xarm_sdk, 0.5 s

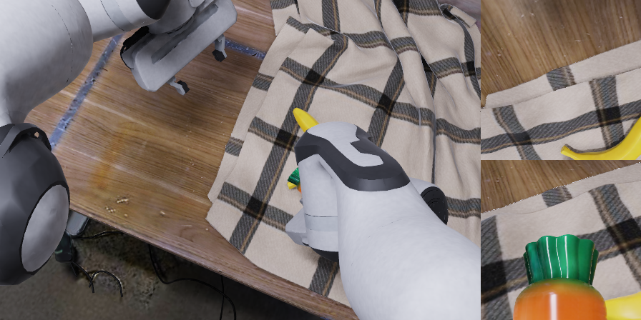R 472 -24 108, 20 50 -84, 93 -37 0, 34. L 565 230 215, -19 -47 -86, 93 -37 0, 75. Camera 153 -10 991, 34 14 -93, 38 -93 0
right.set_servo_cartesian([472.4, -23.7, 108.0, -180.0, -32.8, 68.0])
right.set_gripper_position(367)
left.set_servo_cartesian([565.1, 229.8, 215.5, -179.9, 30.4, 68.4])
left.set_gripper_position(821)

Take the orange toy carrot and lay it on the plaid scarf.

right.set_servo_cartesian([442.0, -70.4, 40.3, -180.0, -33.1, 68.1])
right.set_gripper_position(296)
left.set_servo_cartesian([564.9, 228.6, 215.4, -179.9, 30.3, 68.4])
left.set_gripper_position(847)
